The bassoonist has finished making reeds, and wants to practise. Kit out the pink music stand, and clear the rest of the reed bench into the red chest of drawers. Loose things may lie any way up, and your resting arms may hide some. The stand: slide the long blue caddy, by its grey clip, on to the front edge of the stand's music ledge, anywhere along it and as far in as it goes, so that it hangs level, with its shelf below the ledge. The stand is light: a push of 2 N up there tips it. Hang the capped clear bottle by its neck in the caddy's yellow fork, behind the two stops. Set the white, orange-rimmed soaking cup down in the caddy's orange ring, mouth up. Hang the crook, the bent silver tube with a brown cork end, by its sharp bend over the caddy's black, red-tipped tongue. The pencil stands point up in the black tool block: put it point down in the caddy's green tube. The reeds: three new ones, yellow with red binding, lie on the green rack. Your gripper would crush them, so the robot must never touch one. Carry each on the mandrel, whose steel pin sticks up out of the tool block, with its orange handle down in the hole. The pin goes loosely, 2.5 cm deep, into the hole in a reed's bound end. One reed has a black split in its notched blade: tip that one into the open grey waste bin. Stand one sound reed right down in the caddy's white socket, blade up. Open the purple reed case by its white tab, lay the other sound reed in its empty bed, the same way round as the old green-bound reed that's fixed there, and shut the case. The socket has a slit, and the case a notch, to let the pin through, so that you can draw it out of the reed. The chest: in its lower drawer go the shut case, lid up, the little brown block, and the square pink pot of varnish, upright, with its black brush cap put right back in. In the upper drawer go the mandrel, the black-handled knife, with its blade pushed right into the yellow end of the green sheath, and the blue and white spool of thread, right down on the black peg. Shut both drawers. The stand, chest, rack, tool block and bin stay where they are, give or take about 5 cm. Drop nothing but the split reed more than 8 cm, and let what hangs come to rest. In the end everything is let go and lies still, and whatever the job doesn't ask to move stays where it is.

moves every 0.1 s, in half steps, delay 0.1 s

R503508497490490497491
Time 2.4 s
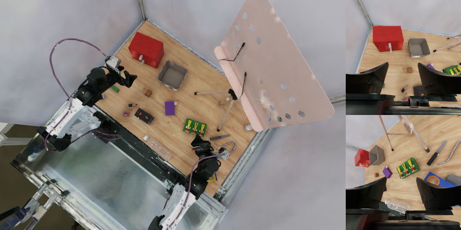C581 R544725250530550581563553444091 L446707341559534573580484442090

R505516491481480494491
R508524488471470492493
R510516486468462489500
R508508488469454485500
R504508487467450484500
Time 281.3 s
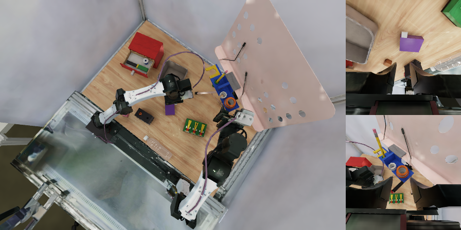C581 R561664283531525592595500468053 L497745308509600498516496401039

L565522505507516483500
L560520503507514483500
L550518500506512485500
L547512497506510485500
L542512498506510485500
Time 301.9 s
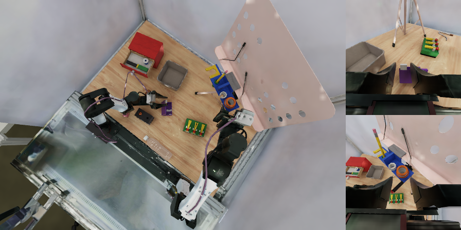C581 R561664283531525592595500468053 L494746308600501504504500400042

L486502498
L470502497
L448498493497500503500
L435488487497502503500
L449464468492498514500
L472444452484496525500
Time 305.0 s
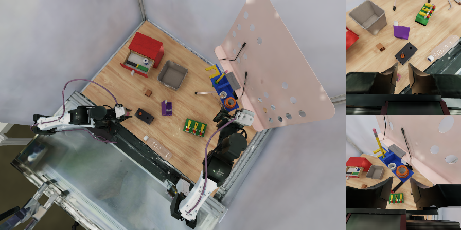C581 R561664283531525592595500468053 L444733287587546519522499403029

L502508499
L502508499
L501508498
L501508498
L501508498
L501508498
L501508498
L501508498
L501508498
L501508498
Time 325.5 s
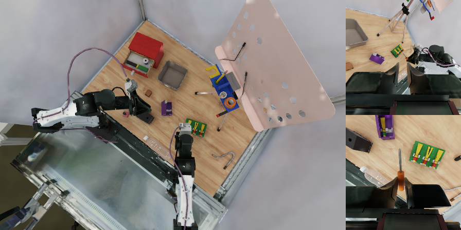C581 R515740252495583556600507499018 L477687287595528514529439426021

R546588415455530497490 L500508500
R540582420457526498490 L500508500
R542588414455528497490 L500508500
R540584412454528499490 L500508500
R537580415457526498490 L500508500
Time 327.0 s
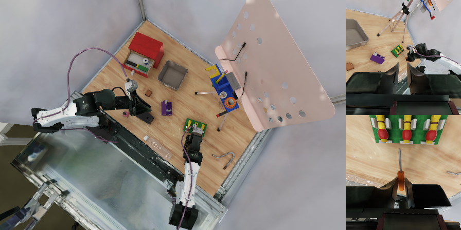C581 R527761241503596529597504475018 L477687287595528514529440426021

R514514496491504495490 L500506500
R512508495493504496490
R512506493493504496490
R510506488493506496490
R510506486493506496490
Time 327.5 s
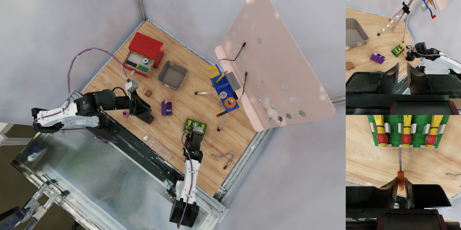C581 R527762242503596528597504475018 L477688287595529514529440426021

R509508484493506496490
R509508482491504495490
R509508482493504496490
R509508482491504495490
R509508482493504496490
R509508482493506496490
R509508482493506496490
R509508482491504495490
R509508482491504495490
R509508482491504495490
R509508482491504495490
R509508482491506495490
R509508482491506495490
R508508481491504495490
R509508482491504495490
R509508482491504495490
R509508482491504495490
R509508482491504495490
R509508482491504495490
R507508483493504496490
R504506485492504498490
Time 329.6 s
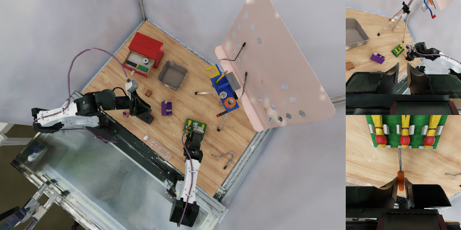C581 R528762242505596528597503474018 L477688287595529514529440426021

R502506486494504500490
R500506485494502500490
R498506485
R498504487
R498504487
R501502488496502501490
R507498492496504501490
R505498491
R502498492
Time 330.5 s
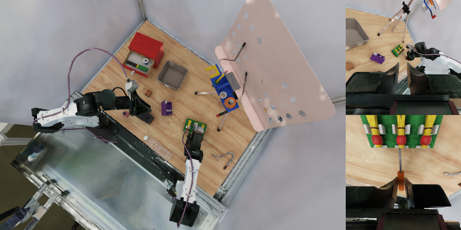C581 R529762242506596527596501473018 L477688287595529514529440426021

R498500491
R498502491
R498502491
R498502491
R498500491
R498500491
R498500491
R500500494
R500500494
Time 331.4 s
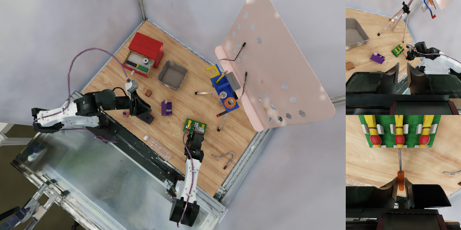C581 R530762242506596526596501472018 L477688287595529514529440426021

R500500494
R500500494
R500500494
R499500496
R499500496
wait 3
R501500502
R503500505
R504500507
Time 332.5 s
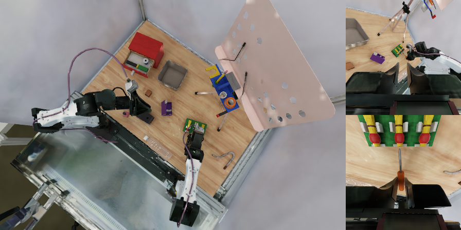C581 R530762241506597525596501472018 L477688287595529514529440426021

R504500509
R504500509
R503500511
R504500514
R505500518
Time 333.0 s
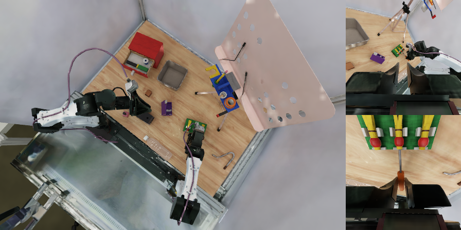C581 R530762243506597524596501472018 L477688287595529514529440426021

R505500518
R505500518
R507500519
R507500519
R506500521
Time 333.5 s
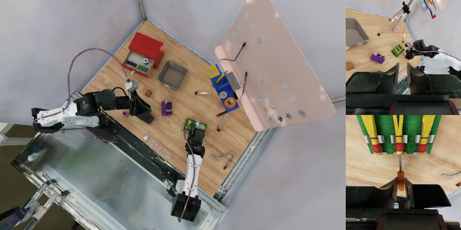C581 R531762245506597524596501472018 L477688287595529514529440426021

R506500523
R506498523
R505498520
R504498516
R503500511
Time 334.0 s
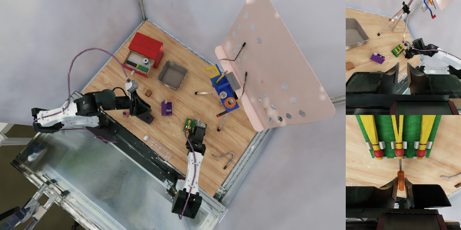C581 R531762247506597523596501471018 L477688287595529514529440426021

R503500511
R504500509
R503500511
R503500511
R503500511
R503500511
R503500511
R502500509
R502500507
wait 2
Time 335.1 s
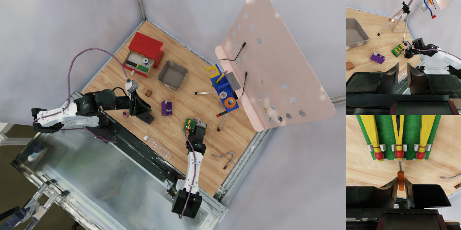C581 R532762248506597524596501471018 L477688287595529514529440426021

hold
R499492502511500497490
R500486500521500494490
R499478498532500491490
R497476489537500488490
R496478486539500488490
R497482489539500488490
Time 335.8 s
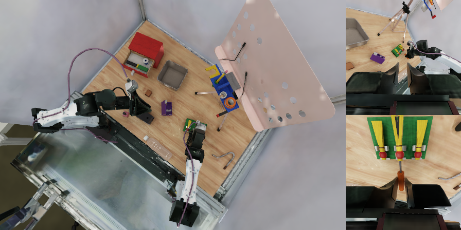C581 R532757248511590541596501472018 L477688287595529514529440426021

R496488493534500489490
R495490494532500489490
R499496498523500492490
R498504499512500495490
R498508499
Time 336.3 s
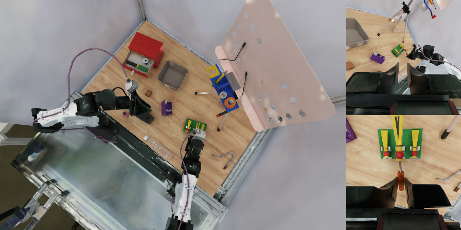C581 R532753248516581557596501471018 L477688287595529514529440426021

R496512499
R495514494
R495514494
R495514494
R495514494
R495514494
R495514494
R495514494
R495510496
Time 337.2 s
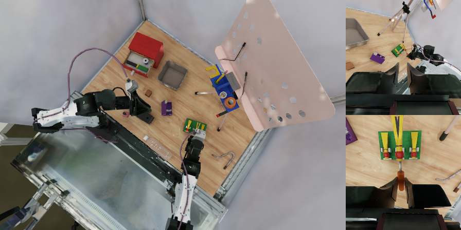C581 R532754248517580557596500471018 L477688287595529514529440426021

R496504499
hold
hold
hold
hold
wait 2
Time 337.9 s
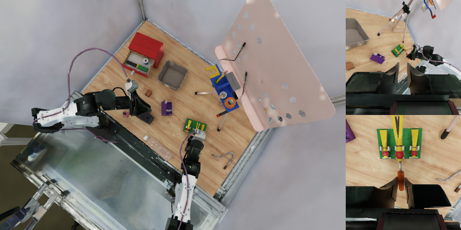C581 R532755247517580557596500471018 L477688287595529514529440426021

hold
hold
hold
hold
hold
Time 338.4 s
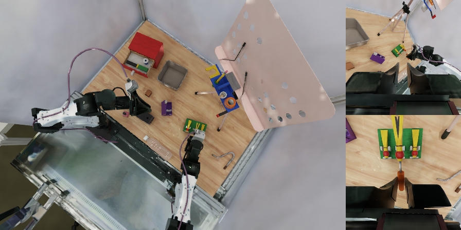C581 R532755247517580557596500471018 L477688287595529514529440426021

hold
R490484520504500509490
R481466538506500516490
R467456563509498528490
R458448586511496534490
R452452586512496537490
R447460587513496541490
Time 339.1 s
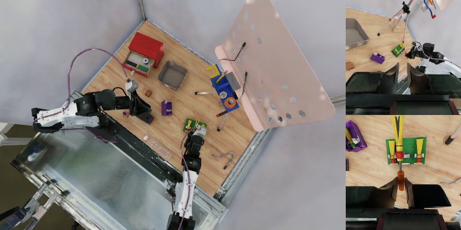C581 R529751256509580559595512470018 L477688287595529514529440426021

R444460590515496542490
R448458593517496541490
R446456599519496541490
R444456600519496543490
R447456597519494541490
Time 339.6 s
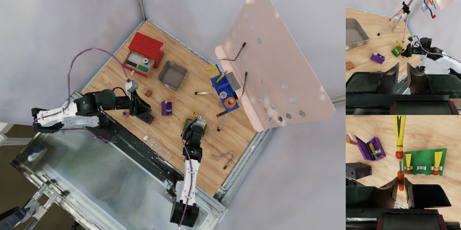C581 R521749268494578562590530470018 L477688287595529514529440426021

R446456599519494543490
R445454601521494544490
R447454597519494541490
R444454598521494544490
R444454600521494544490
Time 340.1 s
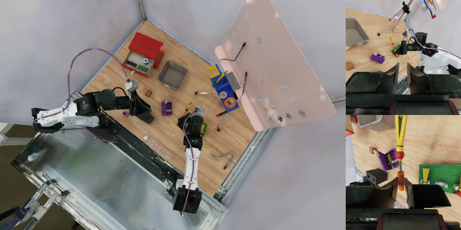C581 R514746284479571567581551472018 L477688287595529514529440426021

R447454595521494542490
R446454599521492544490
R444452598521492544490
R447452595521492542490
R447454597521492542490
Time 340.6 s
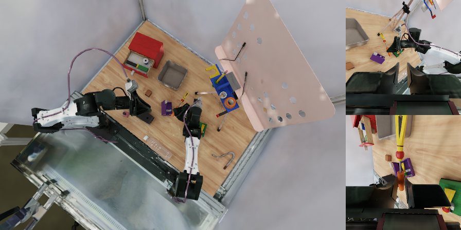C581 R506745299465560572567569475018 L477688287595529514529440426021

R445454596523492544490
R450454592522492540490
R448456593523492542490
R448456593523492542490
R451454590524492540490
